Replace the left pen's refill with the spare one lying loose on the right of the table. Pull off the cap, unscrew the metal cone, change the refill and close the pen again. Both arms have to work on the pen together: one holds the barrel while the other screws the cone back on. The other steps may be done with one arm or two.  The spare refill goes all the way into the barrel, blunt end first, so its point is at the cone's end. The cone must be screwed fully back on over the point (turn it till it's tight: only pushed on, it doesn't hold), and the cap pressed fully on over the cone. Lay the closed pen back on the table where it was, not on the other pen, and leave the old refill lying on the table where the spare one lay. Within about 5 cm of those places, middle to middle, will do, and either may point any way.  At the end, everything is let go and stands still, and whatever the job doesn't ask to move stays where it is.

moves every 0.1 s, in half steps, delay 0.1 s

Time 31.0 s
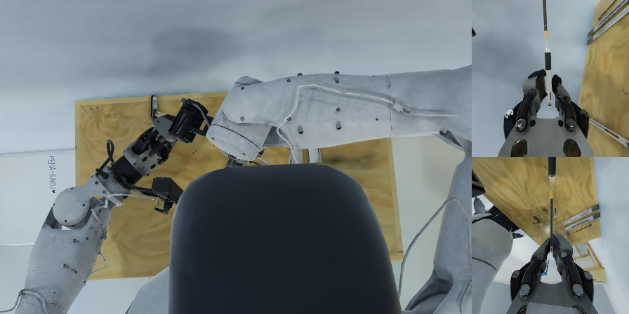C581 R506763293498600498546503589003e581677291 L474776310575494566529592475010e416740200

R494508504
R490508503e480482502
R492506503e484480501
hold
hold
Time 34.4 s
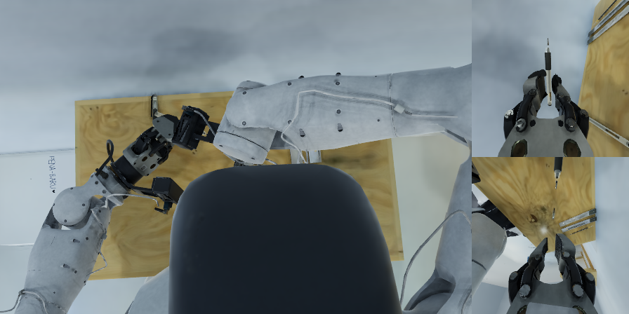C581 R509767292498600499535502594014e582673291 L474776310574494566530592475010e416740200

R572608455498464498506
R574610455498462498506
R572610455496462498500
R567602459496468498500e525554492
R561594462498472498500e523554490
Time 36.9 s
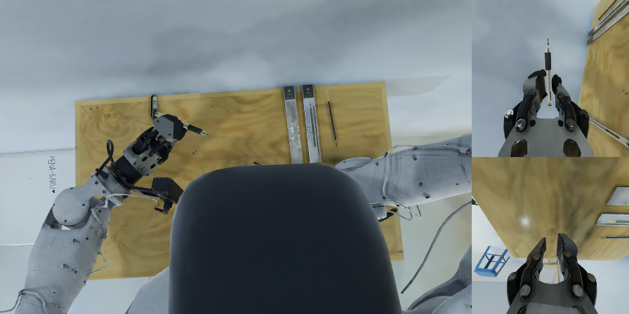C581 R554808273499600498490502599021e607687280 L474776310574494566530592475010e416740200

hold
R502512502
R502524502
R502528500
R502528500
R502522500
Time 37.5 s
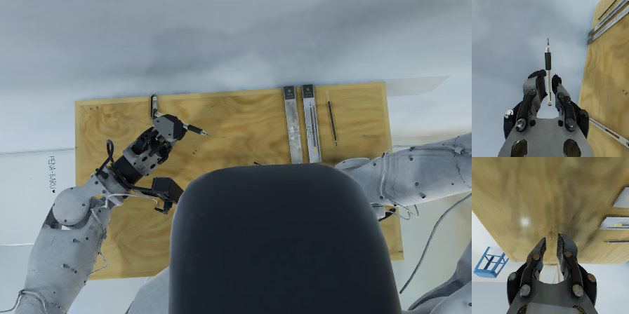C581 R555813273499600498490502599021e606690281 L474776310574494566530592475010e416740200

R500514500
R500506500500500500479
R500502500500500502479
R500498502500500502490
R502498502500500500494
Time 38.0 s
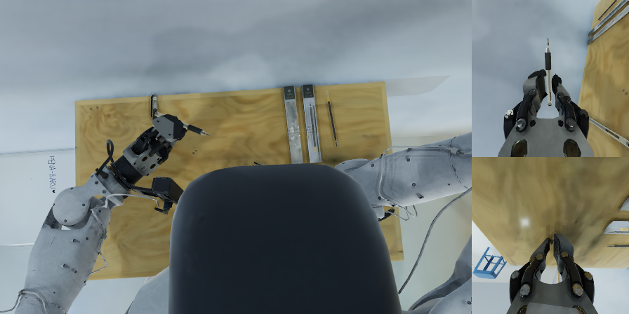C581 R555815273498600498490502599007e606691281 L474776310574494566530592475010e416740200

R502498502500500500494
R500498502500500500494
hold
R500478502
R498458502
R477450512503506512494
R456450521506512525494
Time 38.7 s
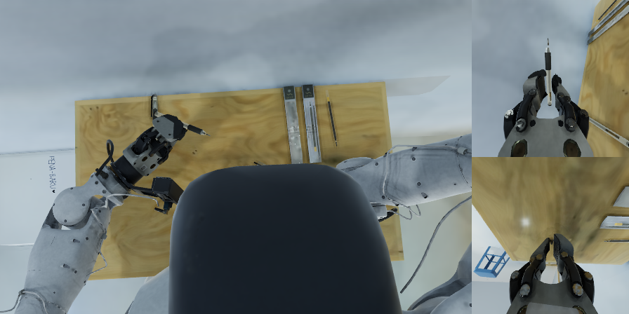C581 R554810273497600497490502600007e608688279 L474776310574494566530592475010e416740200

R431442533509518541494
R413434540510522551494
R404426545512526555494e559510442
R402424545510526559494e550522444
R403426539510526559494
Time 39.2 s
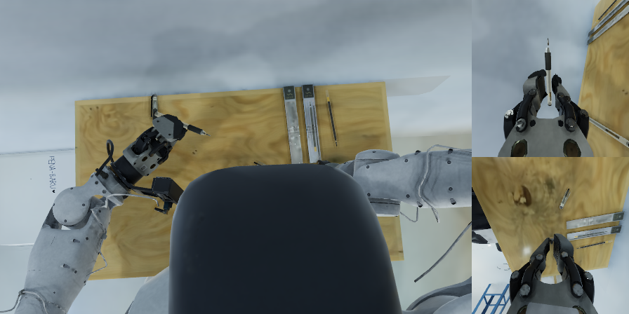C581 R533794282457590509509494599007e620686270 L474776310574494566530592475010e416740200

R403428541510526557494
R401428535508524557494
R405430537508526557494e497552492
R413436534508524553494e488558497
R418444528506520549494
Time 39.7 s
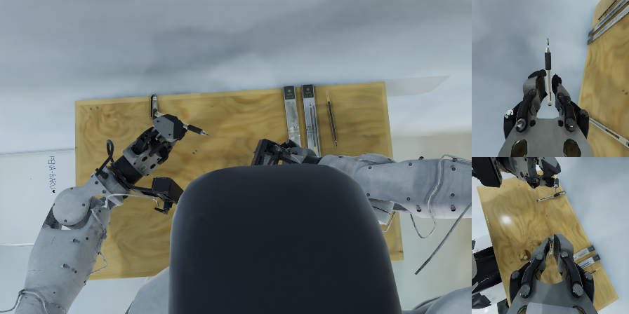C581 R508774294422555531535497594007e623695265 L474776310574494566530592475010e416740200

R430468523504512532494
R442490522502508520494
R454506521501504510494
R461516517
R477510510
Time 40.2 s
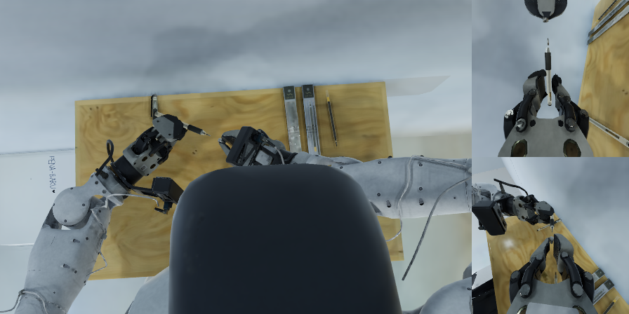C581 R493768300415536540543503590007e615705269 L474776310574494566530592475010e416740200

R492502503
hold
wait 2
R498502504
R498504506
R496504506
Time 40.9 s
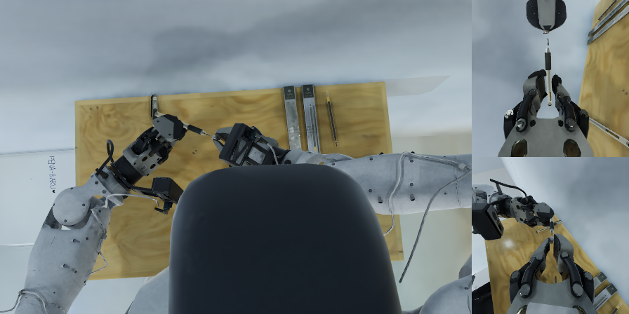C581 R491769301415536540543503590007e613706271 L474776310574494566530592475010e416740200

R492504503
R490504503
R490504503
R490504505
R490504505
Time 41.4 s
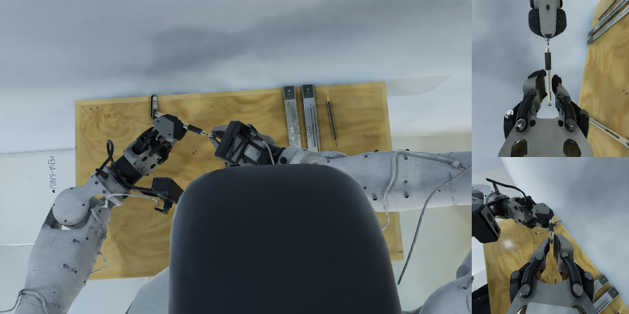C581 R489771302415536540543503590007e611707272 L474776310574494566530592475010e416740200

R490504505
R490504503
R490504503
R490504505
R494502504517492491494
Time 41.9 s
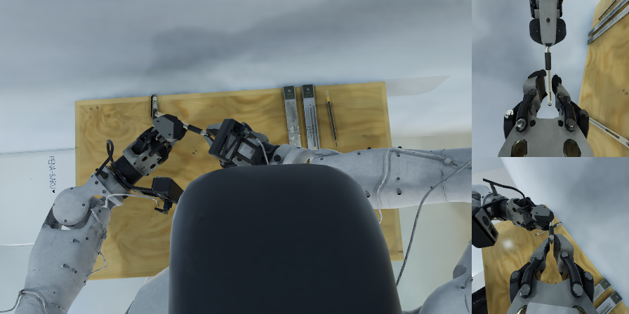C581 R486772303415536540543503590007e608708274 L473776310574494567529592475010e416740200

R496500502533486482494
R498500500558474470494 L504500496
R500498500577464462494 L504498496
R500498500583462460494e472462532 L504498498
R500498500583462460494e468462530 L504498498
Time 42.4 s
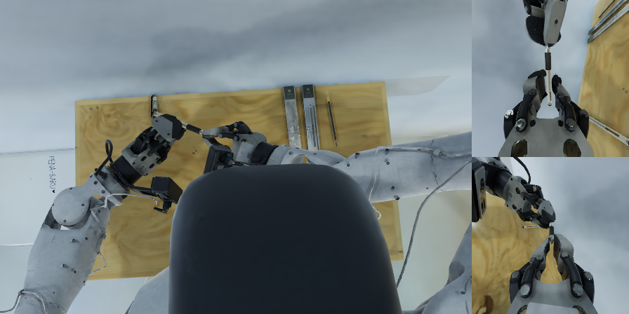C581 R486772303416537540519451585007e603702280 L473776310574495567529592475010e416740200

R498498500565472469494 L504498498
R498498502546478477494
R498500500504496498494
R500500500471512514494
R500498500440526530494
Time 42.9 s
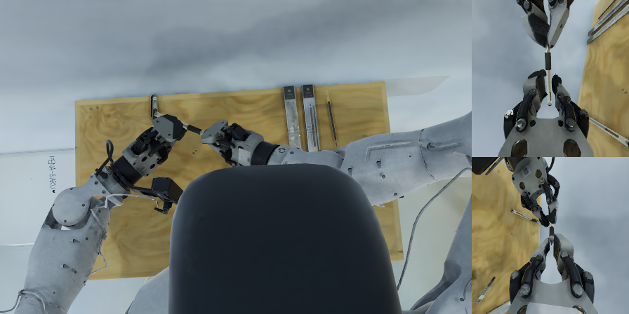C581 R486772303416537539497424565007e598697283 L473776310574495567529592475010e416740200

R500498500419536540494e552564448
R500498500412540544494e551570440
R500498500410542543494
R500498500410540543494
R498498500410540545494
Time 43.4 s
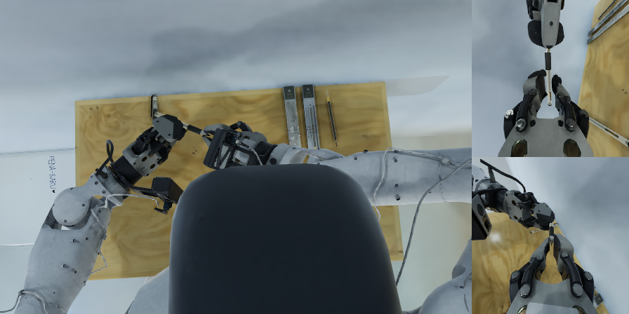C581 R486772303416537539540495591007e608710272 L473776310574494567529592475010e416740200

R500498502410542543494e518554445
R500498502410540543494e514554443
R500498500410540545494
R500500500410542543494
R500500502410540543494
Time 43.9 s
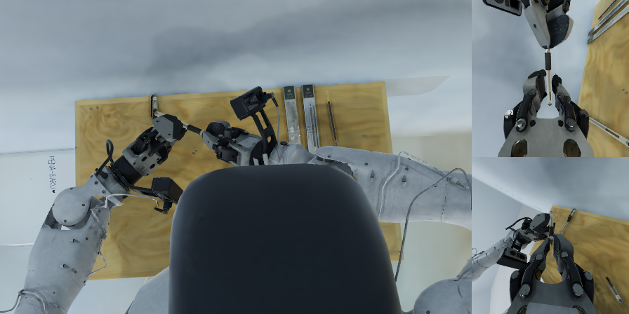C581 R486772304416536540552576539007e612722260 L473776310574494567529592475010e416740200

R500498500412540544494
R500498502410540543494e494544445
R498498500410540543494e490548441
R500498500410542543494
R498500498410540543494
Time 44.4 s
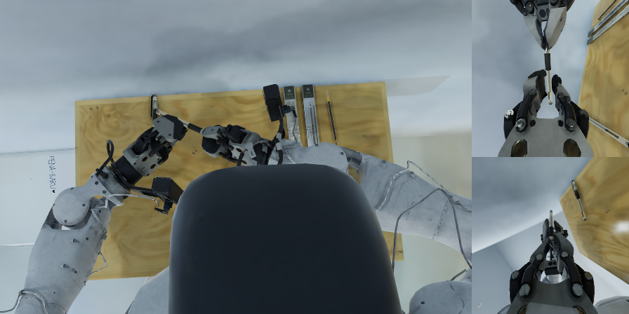C581 R486772304417537541514586451007e611732248 L474776310575494566529592475009e416740200

R498502498412538544494
R498502498415538542494
R496500496431530533494e476534450 L498500500500500500494
R496498494450522524494e477528456
R498496494475510514494
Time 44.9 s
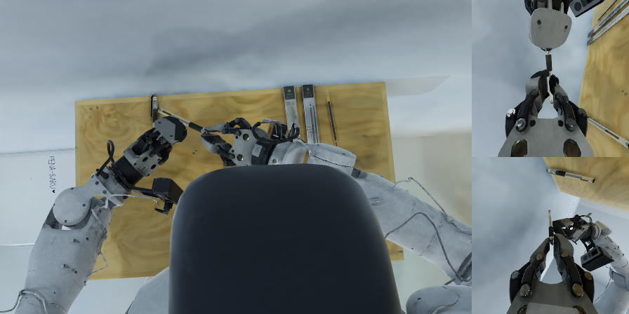C581 R486773304417538541469529410007e607739238 L474776309575494566529592475000e416740200

R501496492496502504494 L498502502
R503494492 L498502502
R503494492
R500496494
R498498494
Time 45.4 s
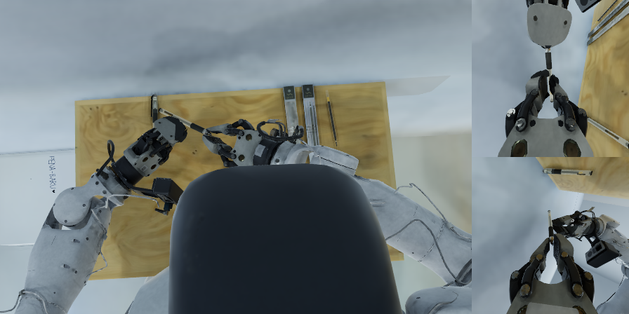C581 R487772304417538542465523409007e607740235 L474776309575494566529592475000e416740200

R498498496
R498498496
R498498496
R498498496
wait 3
L498500498500500500514
L496500494500500500509
L497500492500500500517
L499500492500500500511
L500498496502500500508
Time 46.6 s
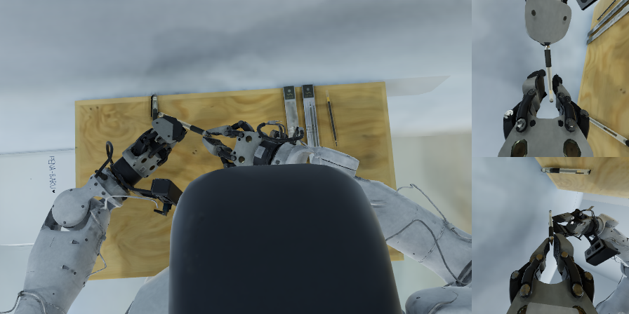C581 R487772302417537541465522409007e607740234 L473776309575494566530592475015e416740200

R504504506 L500496498
R504504506
R504502504
R502500504
hold
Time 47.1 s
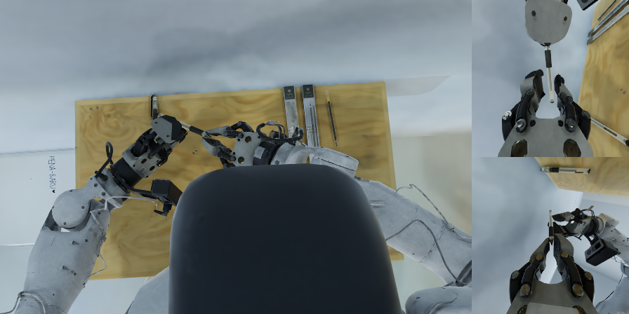C581 R487772302417537541465522409007e607740234 L473776309574494567530592475020e416740200

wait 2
L504502506
L507502513
L507502511500500500480
L504502504498500500480
L502502502498500500491
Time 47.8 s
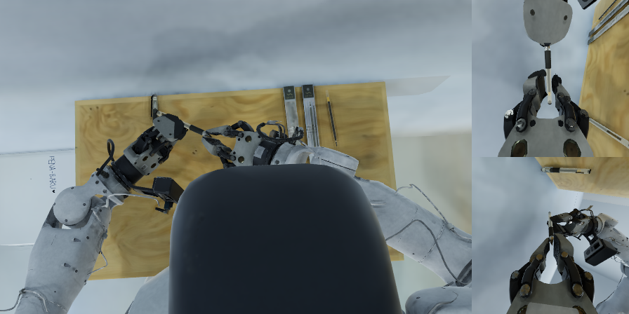C581 R487772303417537541465522409007e607740234 L474776310575494566529593476010e416740201

L502502500498500500491
L502502500500500500491
L502500502
L500500500
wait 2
R500500500485506509494
R500500500469512516494
R500502500464516519494
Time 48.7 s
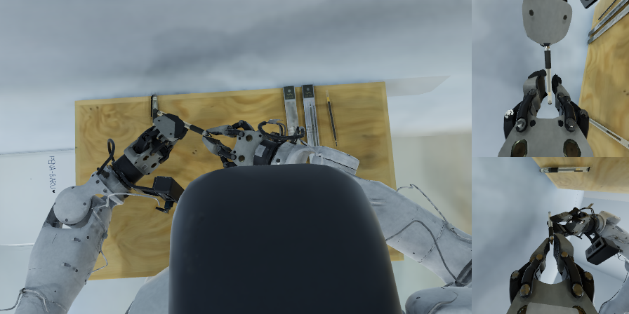C581 R487772303417537541462514409007e606740234 L474776310575494566529592475009e416740201

R500502500466516520494
R502500498479510510494
R504498498494504504494
R506498496
R506498496
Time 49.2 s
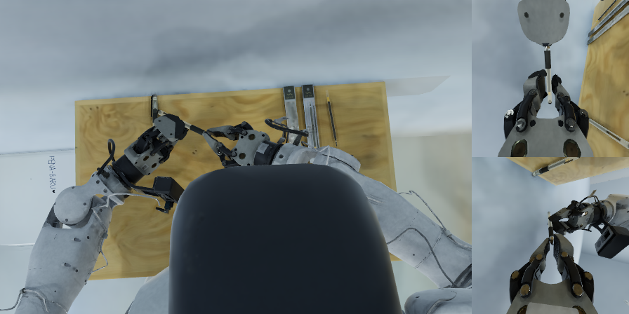C581 R487772302416536541454493412007e605742231 L474776310575494566529592475009e416740201

R504498498
L498502504
L496502504
L496502502
L496502502
L496502504
L496502504
L496502502
L496502502
L496502504
L496502504
L496502504
L496502504
R498502502500500500516 L496502504
R494502504500500500516 L496502502
R496502504500500500512
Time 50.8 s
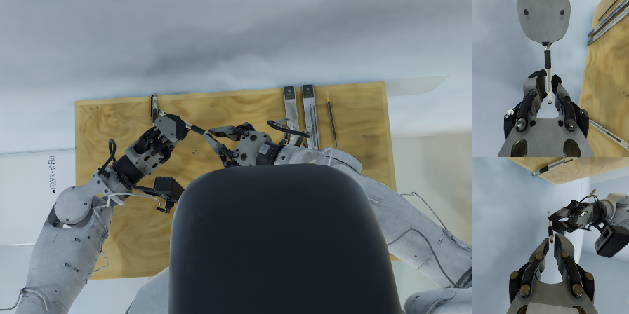C581 R487772302416536541454493412014e606741230 L474776310575494566529592475009e416740201

hold
R515494491
R532486480
R536488479517492489500
R531494482532486480500
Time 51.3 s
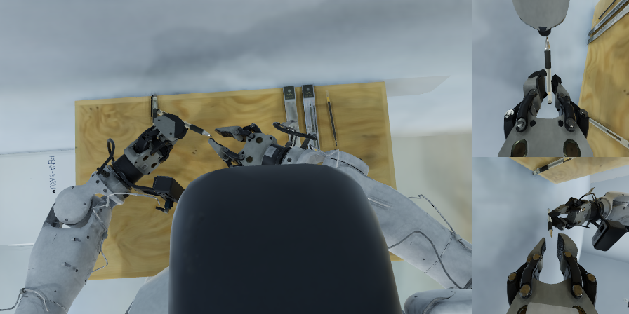C581 R491770301416536541454496411021e609739229 L474776310575494566529592475009e416740201

R521498486553474468500
R515502489571466457500
R515502493580462454500
R513502489580462454500e519478517
R513504491580460454500e517480513
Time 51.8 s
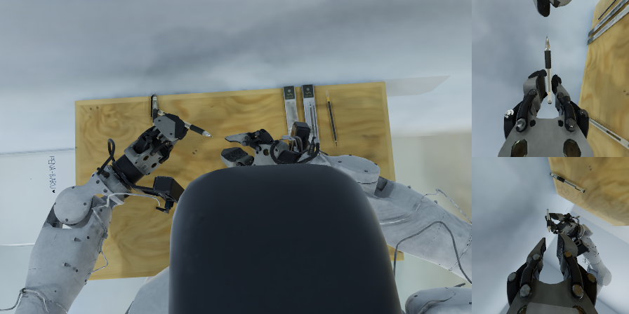C581 R497770298419540542488558420021e617732233 L474776310575494566529592475009e416740201

R513506491578460454500
R519514493572458455500
R519520491563456457500
R523532494553452458500
R525540494545450457500
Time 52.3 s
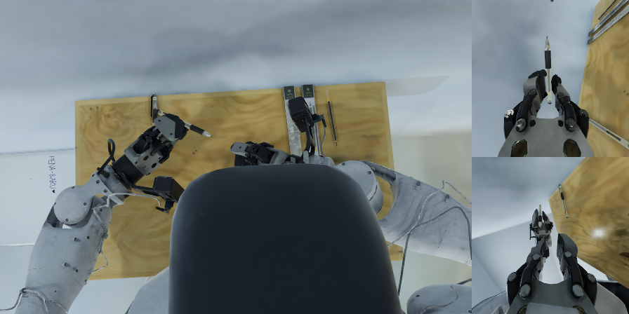C581 R501773295420546538541589478021e621725239 L474776310575494566529592475009e416740201

R532548500539450457500
R530550500535448457500
R532552504535450457500e491490535
R528550502535450457500e487494533
R526550500535448459500
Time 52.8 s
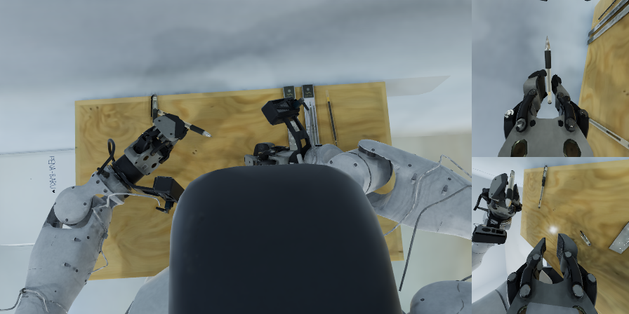C581 R508786293429567520569564534021e622720248 L474776310575494566529592475009e416740201

R526548500535448459500
R528550500535448457505
R526548498535446459505
R524544498531452462500
R522542498529456464500
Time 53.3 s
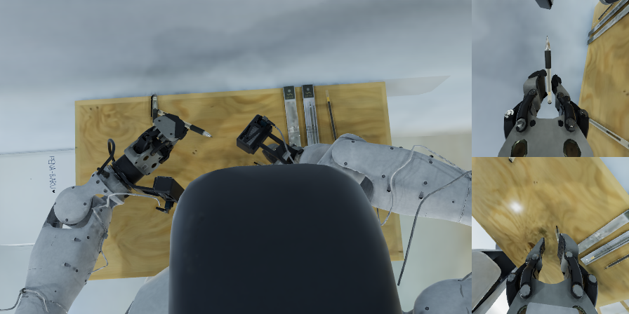C581 R516799292450586515557519580025e617718257 L474776310575494566529592475009e416740201

R512542499518472477500e479514512
R504542500507490490500e484522499
R502528498
R498510498
hold
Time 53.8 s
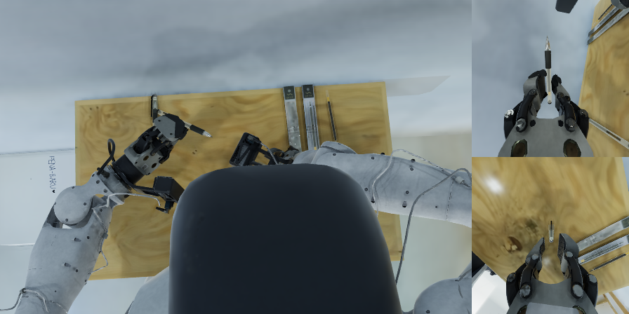C581 R518807292460590517545503589026e613720260 L474776310575494566529592475009e416740201

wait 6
R500514500
R500526500
R502532498
R502532498
R502522498
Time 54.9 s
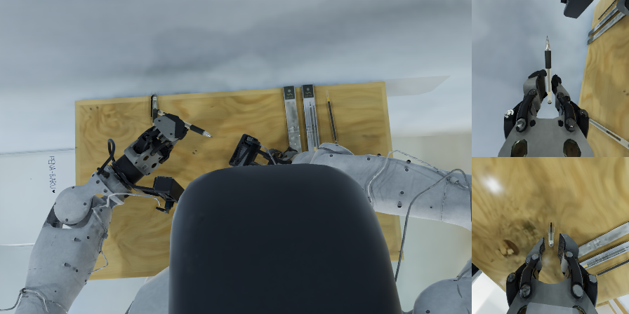C581 R518812292460590517545503589026e612722260 L474776310575494566529592475009e416740201

R502512498
R500506500500498500474
R500504500500498500474
R500500502500500500486
R500500500500500500490
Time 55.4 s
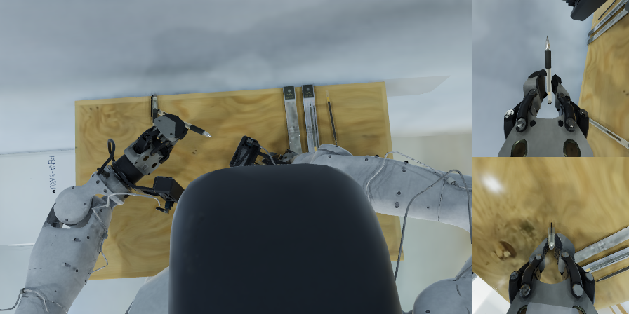C581 R518814292460590517544503590011e611723260 L474776310575494566529592475009e416740201

R500500500500500500490
R500500500500500500490
R500474502
R500448502
R485406509499502490490
R473378510497502482490
R453356514498500480490
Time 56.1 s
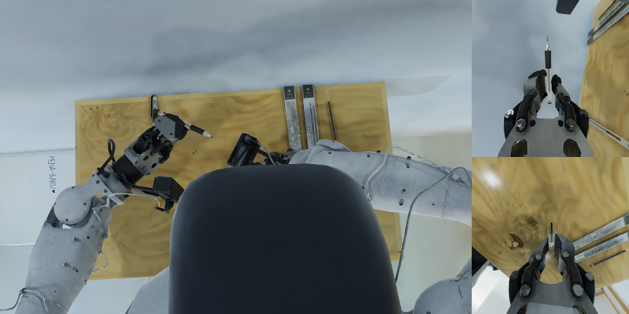C581 R518803291467593514546502589011e610719264 L474776310575494566529592475009e416740201

R453356514496500474490e426474577
R443362516496500470490e393462592
R437374515495502465490
R440414522498500472490
R451448538506498478490e399390557
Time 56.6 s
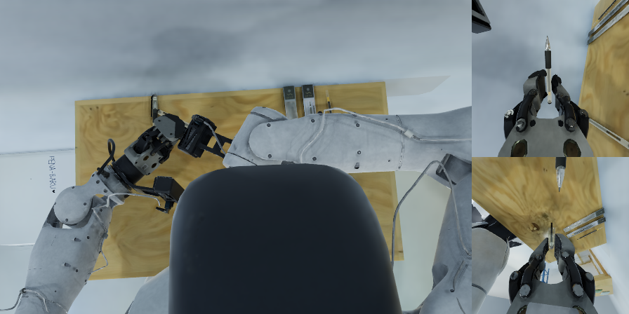C581 R506772291494600506547497588011e588707284 L474776310575494566529592475009e416740201

R460488531503502488490
R461504533
R481510515
R494504504e492488503
Re498486504
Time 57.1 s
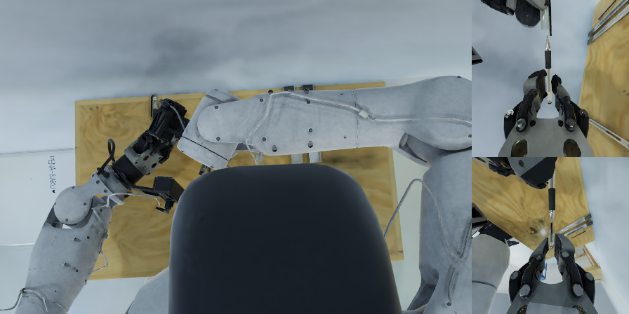C581 R498769297501600508547493588011e573695291 L474776310575494566529592475009e416740201

R500496504
hold
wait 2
R498502504
R495504508
R489506509
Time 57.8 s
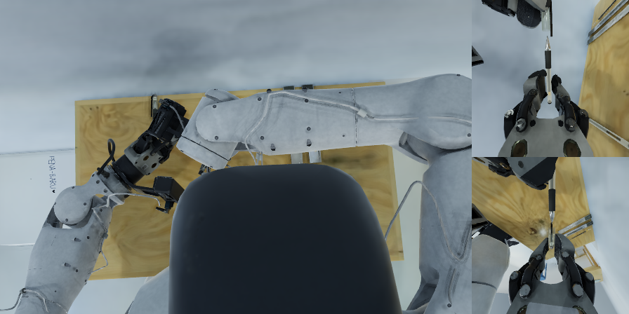C581 R497769298501600508547492588011e572693291 L474776310575494566529592475009e416740201

R483508509e477470506
R488506503e482470505
R501498508
R504500502
hold
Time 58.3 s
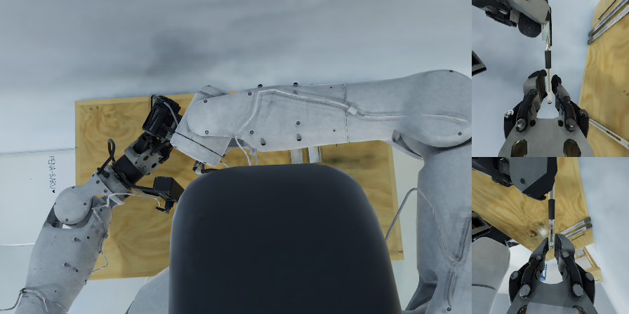C581 R495770299501600508547492588011e569690292 L474776310575494566529592475009e416740201

hold
R500504502
R498506502
R494508504
R490508503e482470503
R488508503e478464504
R491502513
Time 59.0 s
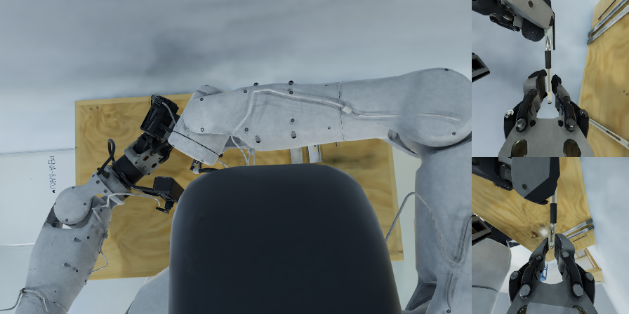C581 R493772299501600507547493588011e567688292 L474776310575494566529593475009e416740201

R491504509
R490504505
R494504502e488484501
R498504500e492484501
R500500504
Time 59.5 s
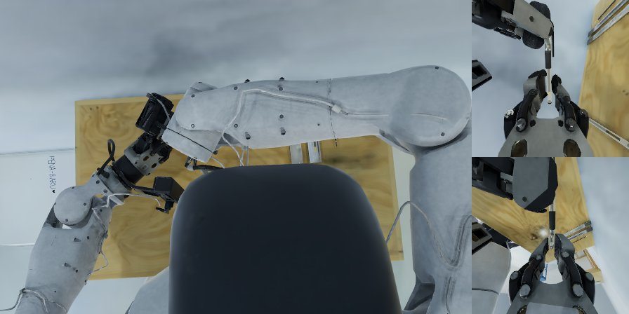C581 R492773301501600508547493588011e564685292 L474776310575494566529592475009e416740201

hold
hold
R494502506
R487506507
R483508509
R483508511
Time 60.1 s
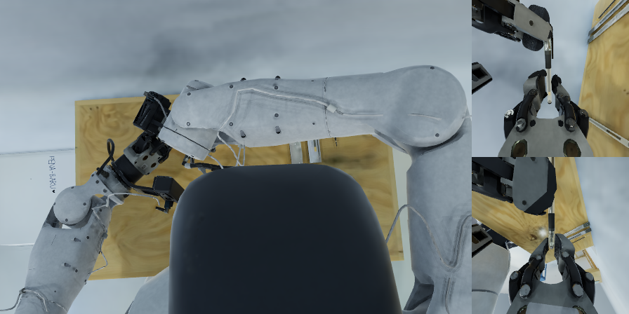C581 R490773302502600508547492588011e562684292 L474776310574495567529593475009e416740201

R481508511498500504490e480490498 L504498498
R479510510494502506490e482490499 L508496497
R481506513494504506490 L510490497
R481502513495504508490 L514488495
R485502509495504510490 L517488493
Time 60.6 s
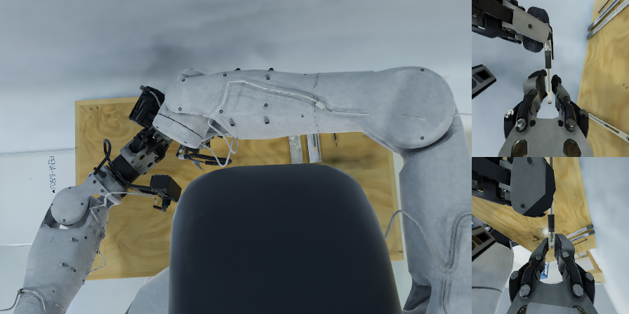C581 R488775303501600502548498588011e559684292 L471778311573496568528593475009e416740201

R487500507495504510490 L519486493502504496492
R487500507497502508490 L521486494502504496492
R487500507 L521486492502504496492
R490500505 L521486492502506496492
R490500505 L521486492502506496492
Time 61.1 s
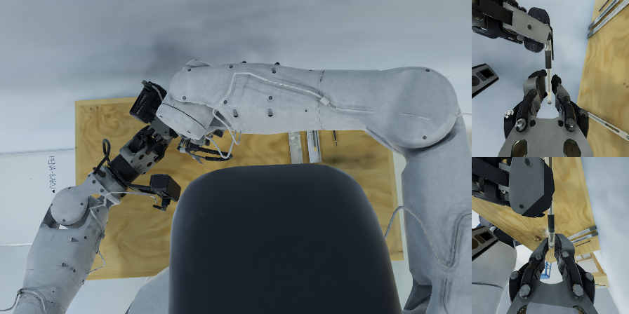C581 R488775303498600498550503587011e560685292 L471778311573496569528592475009e416740201

R490500505 L521486492504506496492
R488500505 L521486492504506496492
R487500507e494492500 L521488492502506496492
R489500507 L521488492502504498492
R489500507 L521486494504504496492
R490500505 L521486492504506496492
R490500505 L521486492502506496492
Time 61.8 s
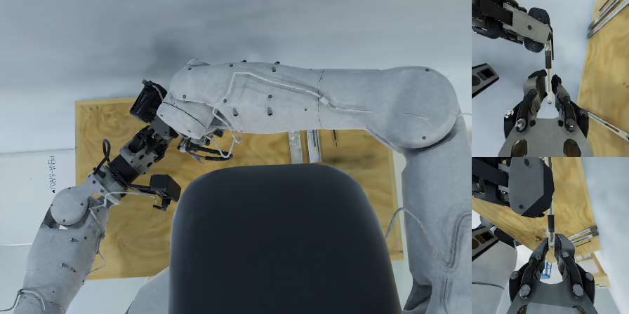C581 R488775303498600497550503587011e560684292 L471778311573496569528593475009e416740201

R490500505 L521486492502506496492
R490500505 L521486492502506496492
R496496502510498501490 L521486492504506496492
R504494498514496497490 L521486492504506498492
R502494500518492495490 L519488493
